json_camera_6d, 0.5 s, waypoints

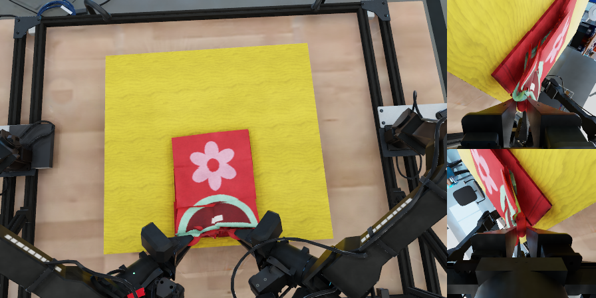R 35 172 664, -78 -27 56, 21 73 65, 12. L -71 183 662, 71 -41 58, 10 -75 -65, 12. Camera 812, -1 -22 -98
{"right": {"position": [0.035, 0.172, 0.664], "rotation": [0.585, -0.629, 0.511, 0.213, 0.728, 0.652], "gripper": 0.012}, "left": {"position": [-0.071, 0.183, 0.662], "rotation": [-0.701, -0.518, 0.490, 0.098, -0.751, -0.653], "gripper": 0.012}}

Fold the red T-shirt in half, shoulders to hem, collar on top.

{"right": {"position": [0.034, 0.182, 0.670], "rotation": [0.588, -0.609, 0.532, 0.210, 0.751, 0.626], "gripper": 0.000}, "left": {"position": [-0.070, 0.190, 0.670], "rotation": [-0.703, -0.500, 0.505, 0.098, -0.772, -0.628], "gripper": 0.000}}
